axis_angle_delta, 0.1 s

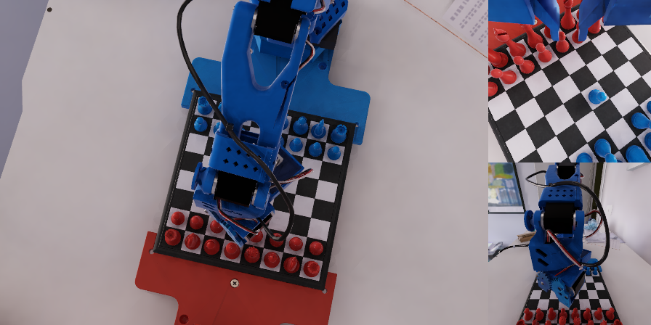R 233 -10 44, 1 1 -100, -59 -81 -1, 12. Camera 329 11 701, -23 -5 -97, -20 98 0

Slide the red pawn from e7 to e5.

position: 0.6 0.1 0.0; rotation: 0.13 0.98 -0.14 0.2; gripper: 1.1
